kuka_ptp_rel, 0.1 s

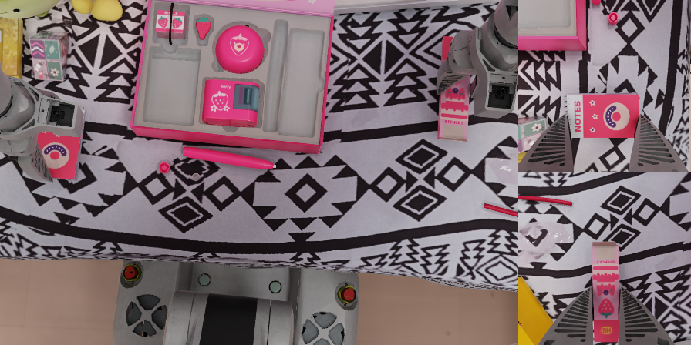R joints 46 -57 -118 -81 -37 60 41, 494 -338 72, 1 0 -100, 0 100 0, 45. L joints -41 87 121 -139 -2 52 -57, 343 318 52, 1 1 -100, -100 0 -1, 115. Base. Camera 130 -47 1084, 18 2 -98, 10 -100 0

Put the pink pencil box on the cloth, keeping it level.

R: PTP_REL {A1 -1.65, A2 0.77, A3 0.13, A4 0.93, A5 -1.53, A6 -0.95, A7 -1.65}
R: GRIP(44.0)
L: PTP_REL {A1 1.24, A2 -1.03, A3 0.13, A4 1.21, A5 -0.90, A6 -0.34, A7 2.01}
L: GRIP(74.9)
